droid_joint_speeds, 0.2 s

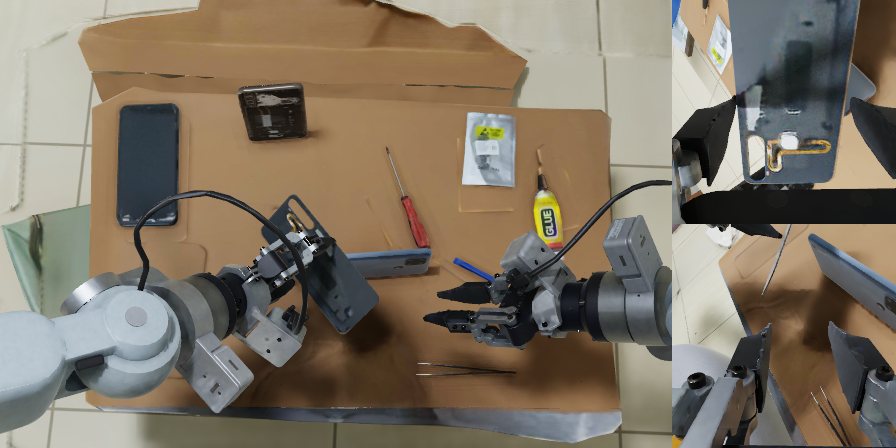R joints -2 11 -58 115 79 -20 -26, 355 -106 151, 18 80 -57, 73 -50 -47, 35. L joints -32 -35 93 -122 13 15 18, 419 29 131, 41 -55 -72, -39 61 -69, 73. Camera 121 22 1224, 30 -2 -95, -7 -100 0

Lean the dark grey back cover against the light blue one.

[-0.06, -0.19, 0.00, 0.29, 0.41, 0.00, 0.38, 0.61, 0.31, 0.03, -0.06, -0.23, -0.04, 0.53, -0.44, 0.39]
